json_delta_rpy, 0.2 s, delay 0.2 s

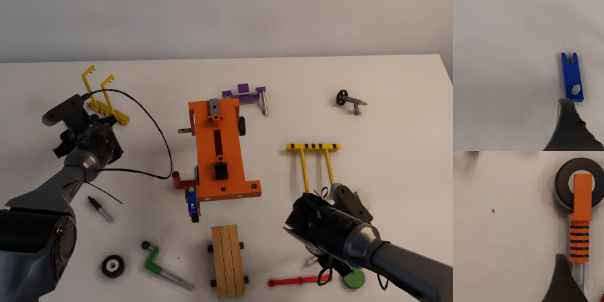R 274 -169 66, 16 -31 -94, -88 -47 1, 38. L 562 342 52, 60 47 -64, 62 -78 1, 38. Camera 15 26 813, 54 -2 -84, -3 -100 0

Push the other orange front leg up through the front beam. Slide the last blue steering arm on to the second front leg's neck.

{"right": {"position": {"x": 0.5, "y": -2.4, "z": -8.0}}, "left": {"position": {"x": 4.5, "y": 4.8, "z": -6.7}, "grip": 0.39}}
